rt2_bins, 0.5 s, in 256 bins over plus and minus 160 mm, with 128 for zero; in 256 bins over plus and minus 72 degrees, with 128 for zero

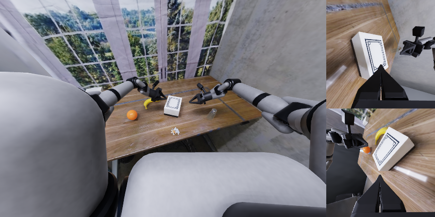R 545 -141 141, 7 86 -50, 41 -49 -77, 0. L 588 37 138, 15 -85 -50, -37 -52 77, 0. Base. Camera 63 63 571, 69 -1 -72, -1 -100 1

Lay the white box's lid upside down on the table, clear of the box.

0 128 128 128 128 128 128 255 128 128 128 128 128 128 255 143 140 128
